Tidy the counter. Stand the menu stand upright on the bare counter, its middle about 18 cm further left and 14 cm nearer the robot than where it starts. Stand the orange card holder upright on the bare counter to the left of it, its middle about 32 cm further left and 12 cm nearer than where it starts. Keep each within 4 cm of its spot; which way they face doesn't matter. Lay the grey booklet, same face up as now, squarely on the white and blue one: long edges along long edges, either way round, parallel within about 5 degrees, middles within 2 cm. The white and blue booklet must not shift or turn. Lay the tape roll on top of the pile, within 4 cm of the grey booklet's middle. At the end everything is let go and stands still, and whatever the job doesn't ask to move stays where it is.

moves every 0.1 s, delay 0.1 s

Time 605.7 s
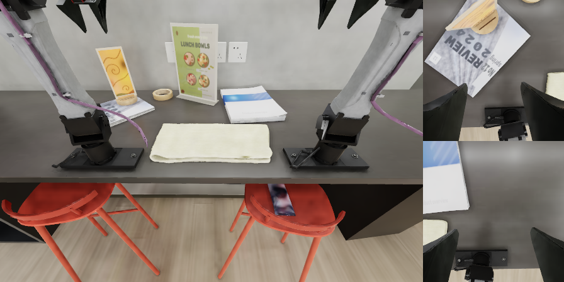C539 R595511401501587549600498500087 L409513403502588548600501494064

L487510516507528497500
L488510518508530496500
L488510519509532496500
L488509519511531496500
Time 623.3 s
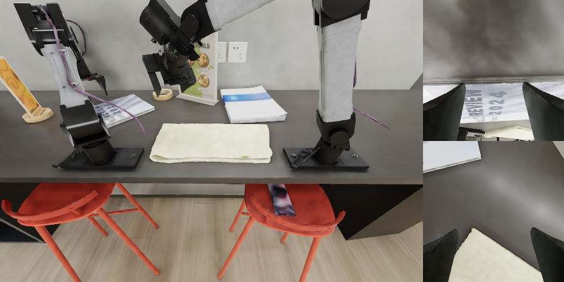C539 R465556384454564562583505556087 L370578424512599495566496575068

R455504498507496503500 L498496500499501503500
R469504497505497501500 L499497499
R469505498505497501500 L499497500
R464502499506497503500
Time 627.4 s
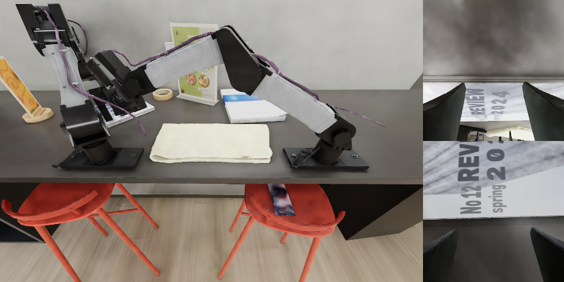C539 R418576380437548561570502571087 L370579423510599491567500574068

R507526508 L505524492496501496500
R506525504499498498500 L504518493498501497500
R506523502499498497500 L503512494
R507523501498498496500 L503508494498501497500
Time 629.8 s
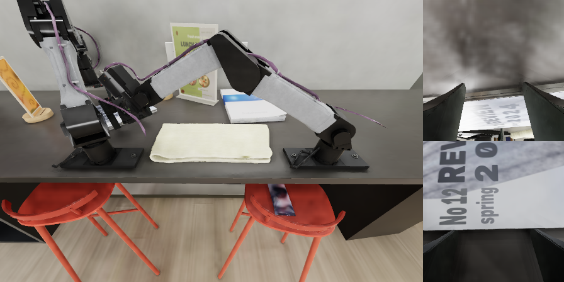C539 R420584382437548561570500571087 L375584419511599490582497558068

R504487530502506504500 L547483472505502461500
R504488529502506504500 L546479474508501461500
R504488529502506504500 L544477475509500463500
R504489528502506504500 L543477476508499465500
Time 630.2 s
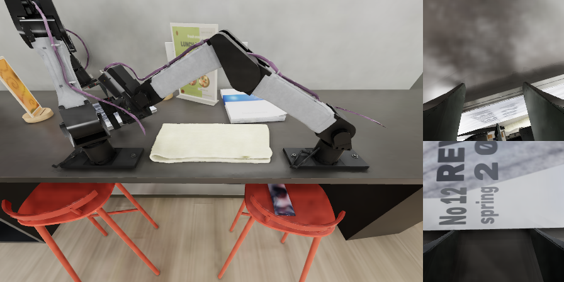C539 R420584382437548561570500572087 L376582418531595503575474560068

R504489528502506504500 L540480476502495469500
R504490528502506504500 L537483477496491473500
R504490528501506504500 L533485477491487477500
R504490527501506504500 L530488478487484478500
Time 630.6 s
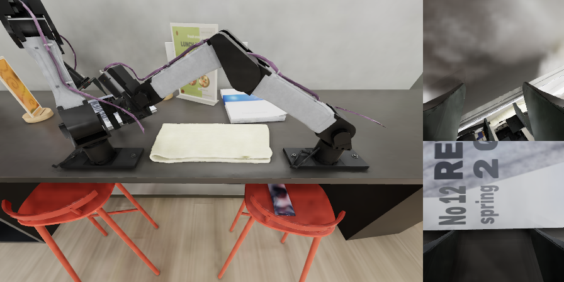C539 R420584382437548561570500572087 L377580417547587516561455565068

R503490526501506504500 L526489479486482480500
R503491526501506504500 L524490479484481480500
R503491524501506504500 L524486482487480476500
R503492522501506503500 L523482484491480474500
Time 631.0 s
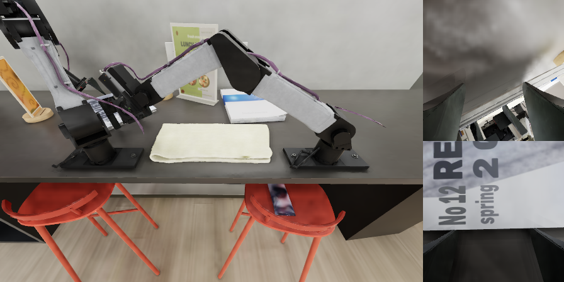C539 R420584382436549560569500573087 L376579415551584519549453573068

R503493520501506503500 L525477487498484471500
R503493517501506503500 L527473490504488470500
R502494516501506503500 L531472490507497475500
R502495515501505503500 L534473490509503480500
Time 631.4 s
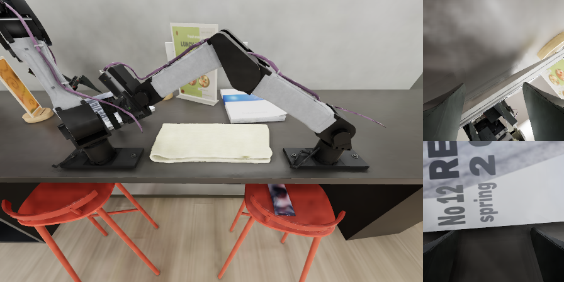C539 R420584382436549559568500573087 L374575414558576530537443573068

R502495514501505503500 L535474488509509486500
R502495513501505503500 L536472486510513490500
R502496512500505502500 L536470485511515493500
R502496511500504502500 L536470484511516496500
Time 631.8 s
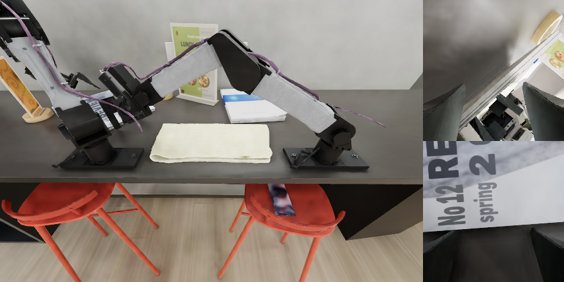C539 R420584382436549559568500573087 L376571413564569535542431559068

R501496510500504502500 L534472484512517498500
R501496510500505502500 L523473488517517505500
R501496510500505502500 L519470485519516507500
R501496509500505502500 L519467485521516508500
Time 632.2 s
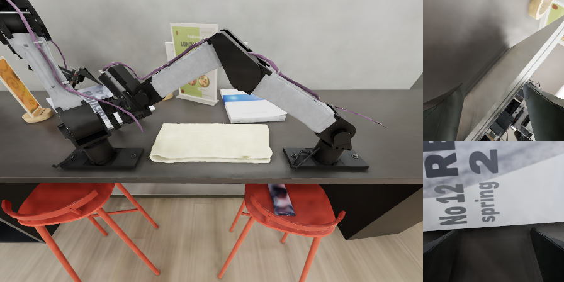C539 R420584381436549559568500574087 L384566409570565530551425543069

R501496509500504502500 L520465483522515509500
R501496508500504502500 L521466483523515509500
R501497507500504502500 L521468483523515509500
R501497507500504502500 L521469483523515509500
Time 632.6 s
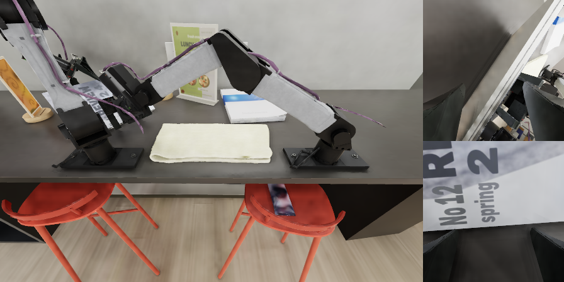C539 R420584381436549559568500574087 L387559405568566532564425518069

R501497506500504502500 L521470483523515509500
R501497505500504502500 L521469483524515509500
R501497505500504502500 L520472482524514509500
R501497505500503501500 L519476481525513509500
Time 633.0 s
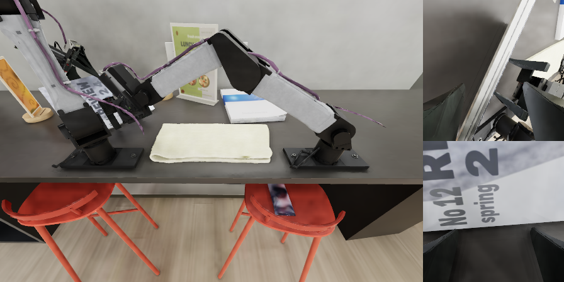C539 R420584381436549559568500574087 L391553400567566534572431493069

R502498504500503501500 L517480479525511509500
R502498504500503501500 L516483477524510508500
R502497504500503501500 L514486476523509508500
R503497503499503500500 L512490477521508508500
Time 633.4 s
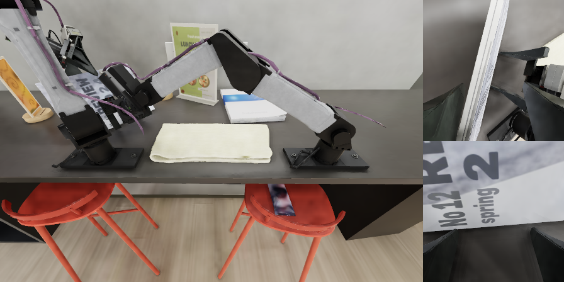C539 R420584381436549559568500574087 L396548395565565540576443469069

R503497503499503500500 L510492481517506506500
R504495502500503500500 L509494483514505505500
R504493502500503501500 L509495485512504504500
R505492501499503500500 L509495485511504504500
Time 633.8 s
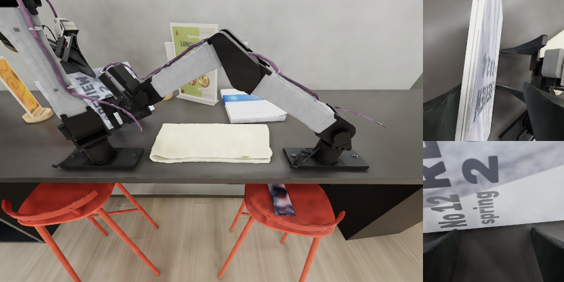C539 R420584381436549559568500574087 L397546390564562546577455455069

R505491501499503500500 L509495485510503504500
R505490500500503500500 L508496487509502503500
R504489500 L508496487509502503500
R505488499 L508495487509502502500
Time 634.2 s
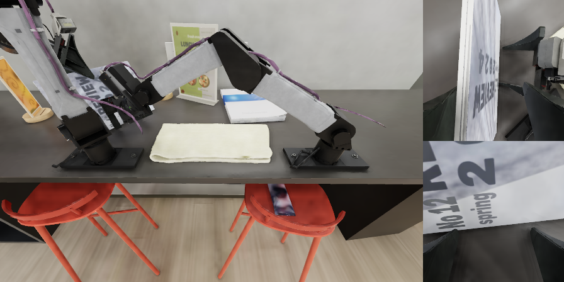C539 R421584382436550559568501573087 L398545388563561548576462448069

R504488499 L507496489508501502500
R504488499 L506497492506500501500
R503488499 L506498494504499501500
R502488499 L506498495503499500500
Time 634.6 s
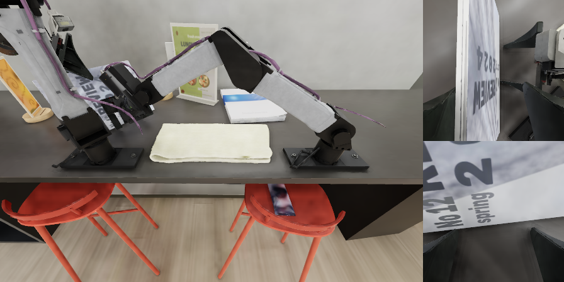C539 R421584382437550559568500573087 L399545386563560549576467444069

R502488499 L506498495
R501487499 L506498495
R501488499 L505498496
R499488499 L503499498
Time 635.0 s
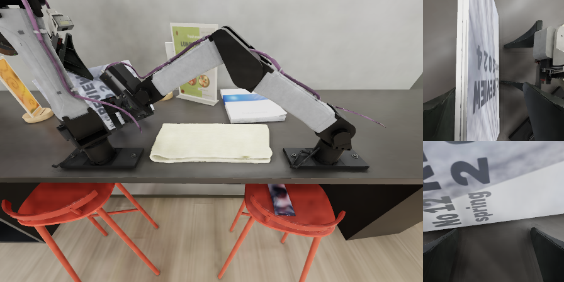C539 R422584382438551560569500572087 L400544385562559551576468443069

R498488499
R498488500
R497489500
R497489500
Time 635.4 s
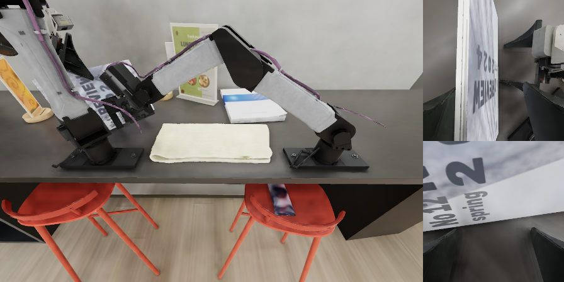C539 R423584382439551561570500571087 L400544385562559551576468444069

R497489500
R497490500
R497493500
R498497499
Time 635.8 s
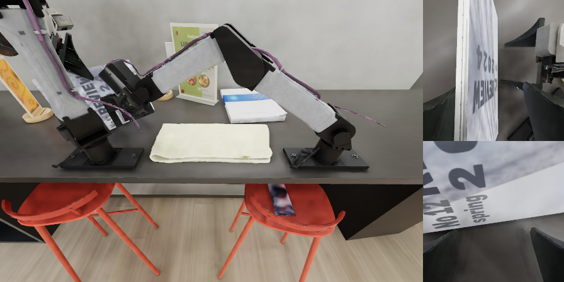C539 R423581382439550561571500571087 L400544385562559551576468444069

R498499499
R498499499
R498499499
hold
R498499499
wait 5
R500500502 L500499500500500500460
R501500504500501501500 L500500500500500500460
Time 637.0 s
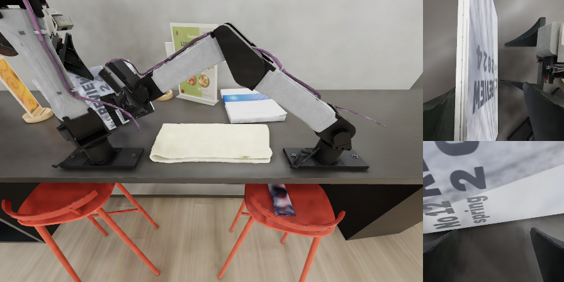C539 R423581382438550561570500571087 L400544385563559551576468444061

R505493502 L500500500500500500460
R509487500 L499500501500500500470
R518476497499502499500 L499500501500500501479
R527470495499503498500 L499500501500500500489
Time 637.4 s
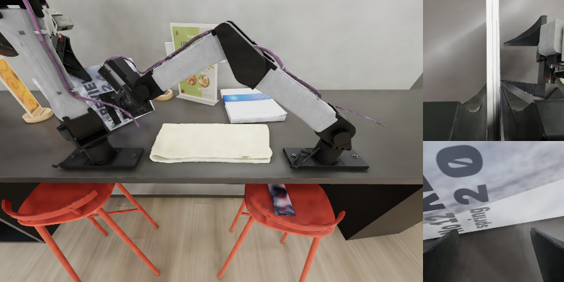C539 R423578382438549561570501571087 L401544384563559551576467444012

R528472494499503498500 L499499502501500501489
R532478494498503498500 L499499502501500501489
R538487495497504496500 L499499502
R544492496497504495500 L499499502
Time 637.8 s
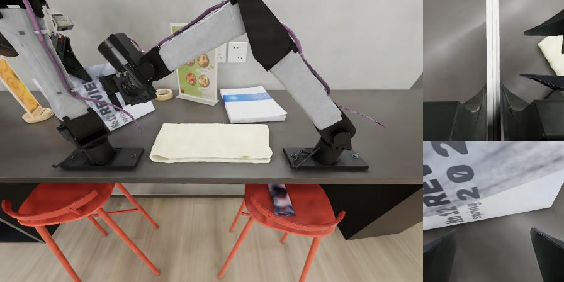C539 R429566381438548562571502570087 L401544384563559551576467444012

R546494501497505496500 L500498504500499500490
R548496506497505496500 L501496506500498499490
R549498509496506496500 L502494508500497499490
R537503510497505497500 L502494508
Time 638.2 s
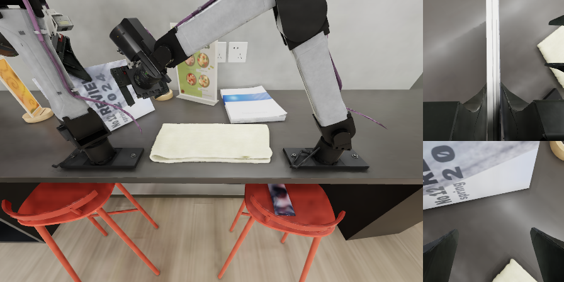C539 R443560379440551562572501569087 L401544384563559551577465446012

R538505511497505497500 L505489513501496499490
R542507510496505496500 L507484518501494497490
R547505511496505496500 L510480522501492496490
R536503509496504497500 L508481518501492495490
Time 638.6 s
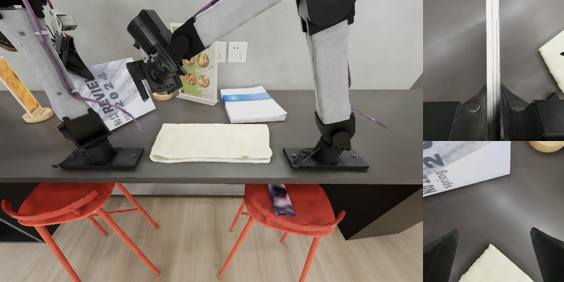C539 R455557382444553564575500566087 L401544387561560552578465449012

R537504508496503497500 L510477519501491494490
R541508507495503496500 L511474522501490493490
R548509508494503495500 L514470525502489492490
R537508507495503496500 L512471520503491492490
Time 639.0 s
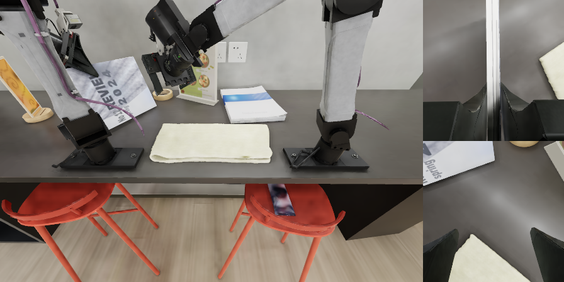C539 R466553385447554565578501563087 L403543392557562554582463456012

R536506505495502496500 L512470515503492491490
R540509504495502495500 L511471514504494492490
R548509506494502494500 L510470516506495494490
R536509505495502496500 L508470515508496495490
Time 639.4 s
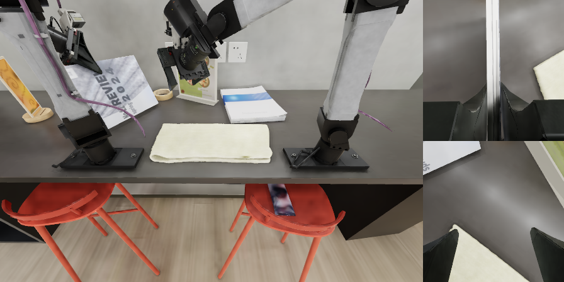C539 R477550387450557565580501560087 L405542395555563555583458464012

R532508503496501496500 L508471512508497496490
R530513501495500495500 L507473510508499496490
R532514502495500494500 L507474510509500497490
R528512502496501495500 L506474510509500497490
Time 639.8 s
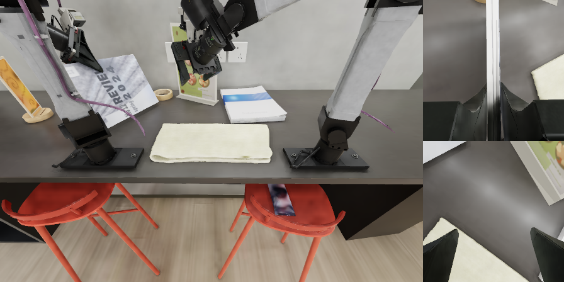C539 R485548389451558565581502559087 L405541396554563556584457467012

R524513500496500495500 L506474510509500497490
R521516500496500495500 L506477509509501497490
R519517500496500495500 L507483506507501496490
R518517499496500495500 L507489504505501496490
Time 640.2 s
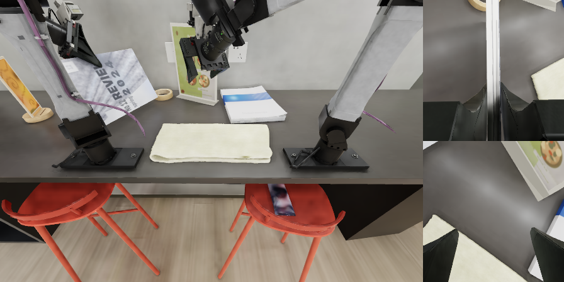C539 R492546390452558565582503558087 L405537397553560559585459466012

R517517499496500495500 L505494502503501497490
R517516499496500495500 L503497501
R517516499496500495500
R515517498496500495500
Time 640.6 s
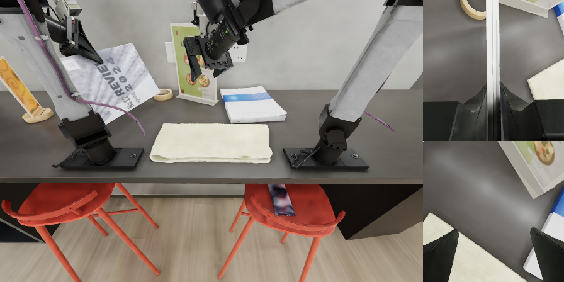C539 R495545391452559565582503557087 L406535398556557561583458464012

R512517498496499495500
R510519498496499495500
R509519498496499495500
R509519497496500495500
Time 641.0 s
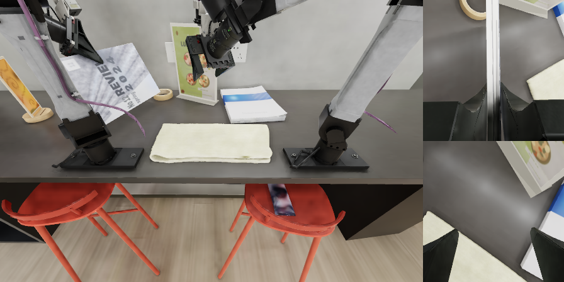C539 R496545391452559565582503557087 L406535398556557561583458464012

R509519497496500495500
R507515498497500496500
R503509499
R501506500
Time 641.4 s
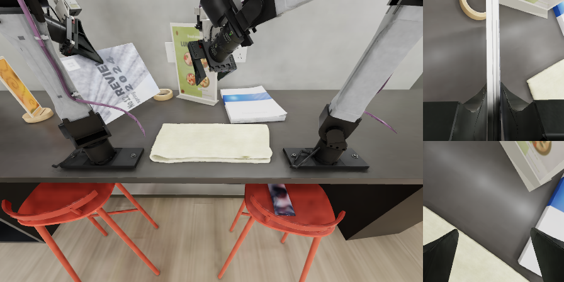C539 R498548391454562563582502557087 L406535398556557561583458464012

R501504500
R501504500
R500504500
R500503500
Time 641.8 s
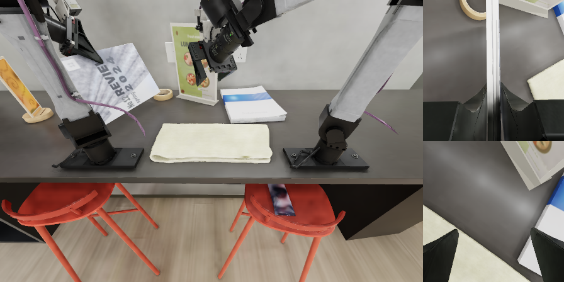C539 R498548390454563563582502558087 L406535398556557561583458463012

R500503500
R500503500
R500503500
R500502500
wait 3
R506500501 L502498501501500499490
R511499502 L504496501501500498490
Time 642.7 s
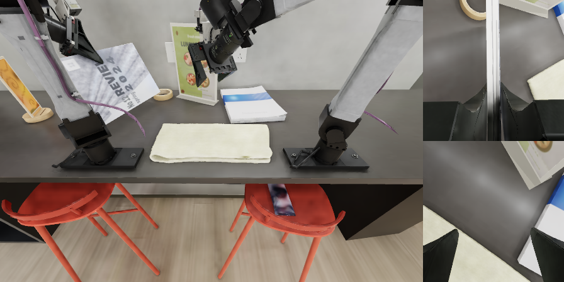C539 R498549390455564563582501558087 L406535398556557561583458463012

R524496503500501500500 L516495499500500494490
R534489504500502502500 L526493496498499490490
R540483505501502503500 L539493493496498485490
R540481505502501504500 L546496490493497480490
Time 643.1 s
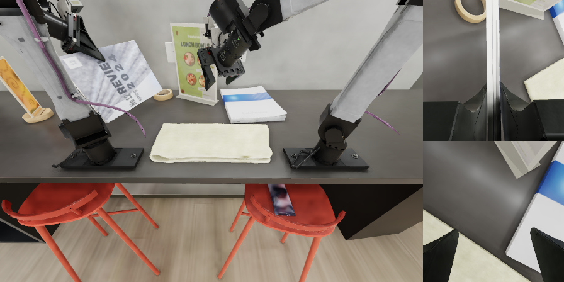C539 R507552392459566563584500555087 L410532398557555561582458462012

R535485503502499503500 L546501489490497478490
R535488502501499502500 L546502488489496479490
R535489502 L546502488489496481490
R536489502501499501500 L548501485488495481490
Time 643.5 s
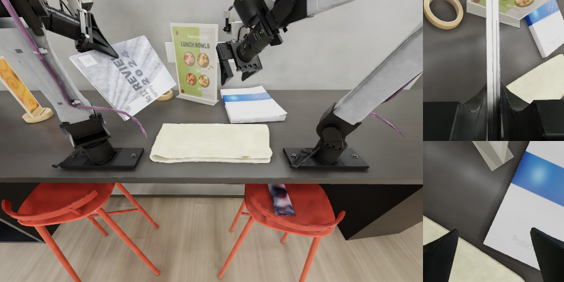C539 R521549394461566564586501551087 L424530396563548561576448462012

R521489500501497502500 L534503488487495483490
R521490501501497502500 L533504488487493485490
R527492502501498501500 L535507490489492488490
R531492503 L536508488489492490490
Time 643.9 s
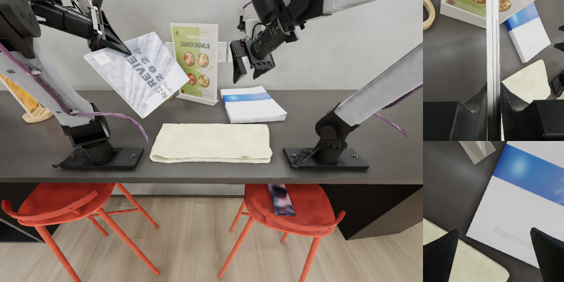C539 R530548395462567564586501551087 L435528393567543561572440464012

R530490506502498502500 L537507486487489490490
R530492508501497502500 L535508491488486492490
R520494505501496501500 L521511498488485495490
R517495506501496501500 L517511502489482495490
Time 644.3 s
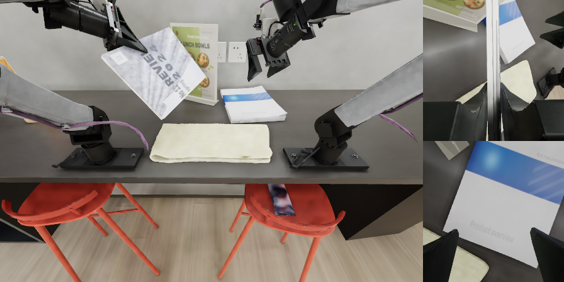C539 R545547399466568565589500546087 L452525386571539559567437461012

R519495509502496501500 L517511507492480498490
R524497514502498501500 L520508508494478498490
R521498516501497501500 L519504510495477497490
R518500518501496501500 L517501515497474496490
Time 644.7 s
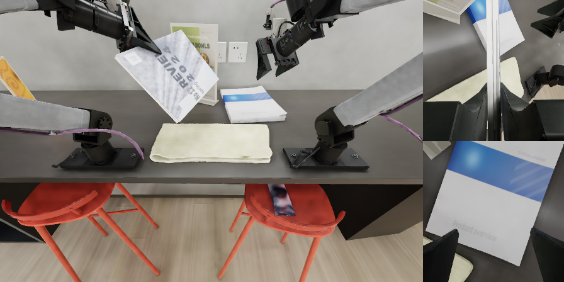C539 R554548403468568566590500544087 L464525380571540558566433465012

R517499521501496501500 L516500519498471496490
R518495525503496502500 L517498520499470496490
R519492529504497502500 L518496522500469495490
R520487533506497502500 L520494524501468495490
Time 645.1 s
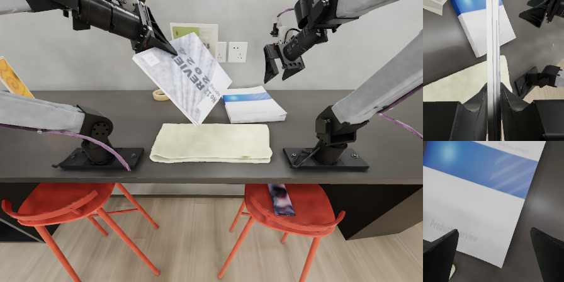C539 R563553408470572562591502542087 L477525374570542558566431470012

R520485535506497501500 L522490525503467495490
R516485531506496501500 L516484526505468493490
R517486531507496501500 L518475526507468491490
R520486533507497501500 L521465526509468488490
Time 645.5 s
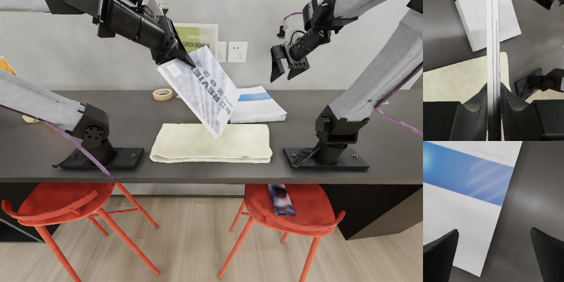C539 R571555416471573562591503540087 L488532370563549560572435478012

R522487535506498500500 L526460525509469487490
R523487536506498500500 L528461526509470486490
R524488537506498500500 L530464528509470486490
R521487533506498500500 L524466529510471486490
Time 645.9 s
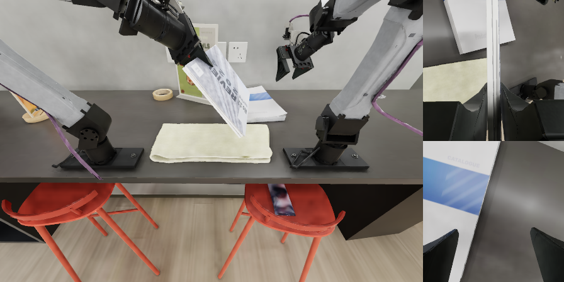C539 R580557424472573562592503538087 L501531368558549565574434484012

R517486531506498500500 L523467536510471486490
R515486529507498500500 L524467543510471485490
R512485524507498500500 L517467543511473485490
R508485519506498500500 L514469548511474485490
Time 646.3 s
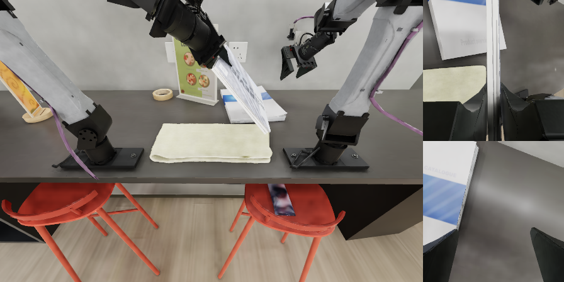C539 R587558431473573563593502537087 L514531370554547570572432490012

R504484517506497500500 L512470554510474485490
R503484516506498501500 L510471556510473486490
R501485513505498501500 L507473559510473485490
R500485511505498501500 L507474560510474485490
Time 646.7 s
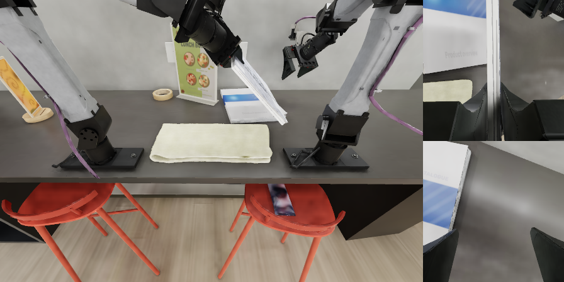C539 R589559433473573563593502537087 L522531376552544573569428494012

R499484511505498501500 L505473557509476485490
R499484511505498501500 L501477559509477483490
R499485510505498500500 L500480560508478481490
R499488507504498500500 L496480551508479484490
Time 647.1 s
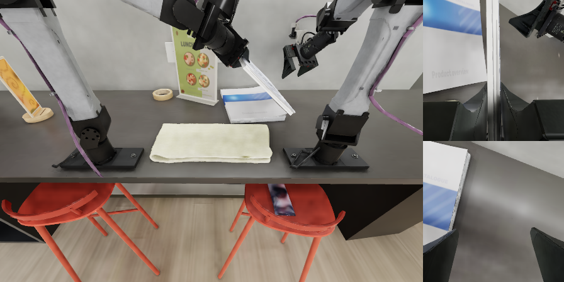C539 R589558435473572564593502538087 L528533387549540577564423498012

R499493504 L489492550506480485490
R500495503 L487497552507482482490
R500498501 L485495546507483483490
L476508545504483486490
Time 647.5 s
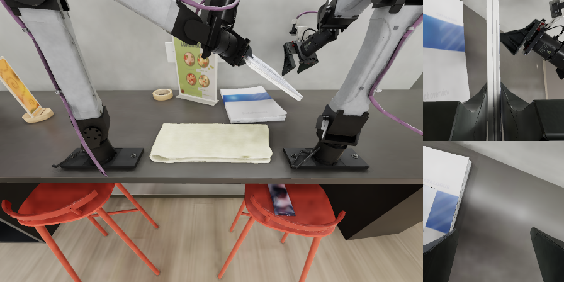C539 R589555436472570565592501539087 L533532399552528580550413498012

L474520545503484485490
L477516538503485487490
L477518537502485488490
L478517536502485486490
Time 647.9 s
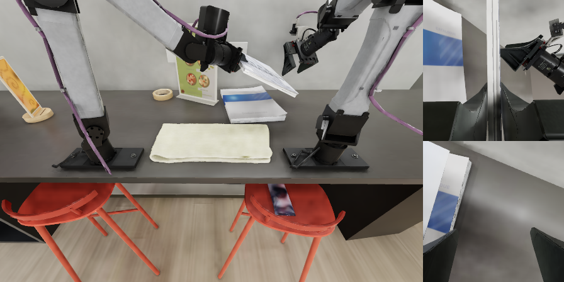C539 R589555436471570565592501540087 L532538407553522582541409498012

L479516535503486484490
L478519532501486485490
L478519527500486487490
L479516523500485488490
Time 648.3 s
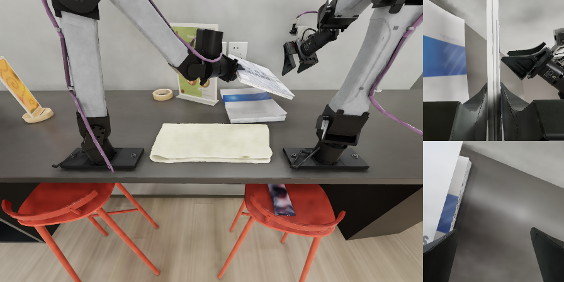C539 R589555436471570565592500540087 L531548414555516582533406496012

L480508520501486489490
L480501518501486490490
L481503516500487493490
L482506515499488495490
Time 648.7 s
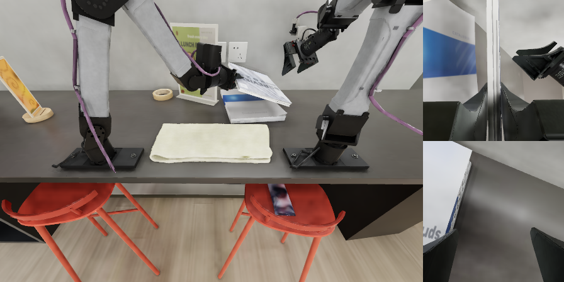C539 R589555436472570566592500540087 L531555415557517581532405497012

L483509514499489497490
L482505515499488496490
L481504515500487497490
L480502516500487497490
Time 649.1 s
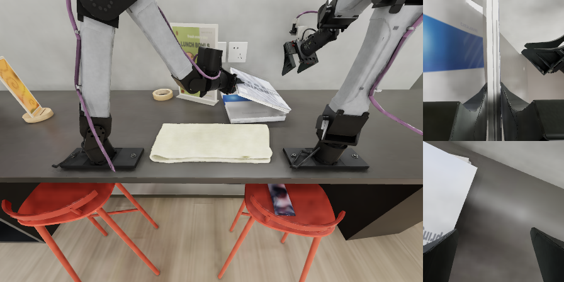C539 R589555436472570566592500540087 L532560413559521578534406499012

L480502516501487497490
L481502516501487497490
L481503517501486497490
L481504516501487498490
